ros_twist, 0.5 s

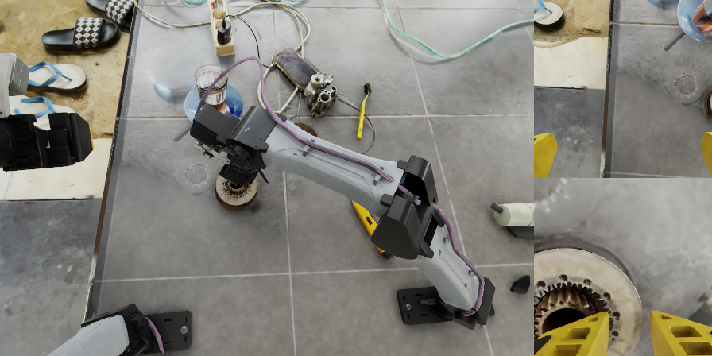R 325 91 51, 24 4 -97, 80 -57 17, 26. L 275 366 306, 48 0 -88, 2 -100 1, 94. Camera 53 90 685, 36 -7 -93, -9 -100 4

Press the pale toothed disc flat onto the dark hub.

right_twist: {linear: {x: 0.001, y: 0.000, z: 0.000}, angular: {x: 0.00, y: -0.01, z: -0.01}}
right_gripper: {position: 0.025}
left_twist: {linear: {x: 0.000, y: 0.000, z: 0.000}, angular: {x: 0.00, y: 0.00, z: 0.00}}
left_gripper: {position: 0.094}
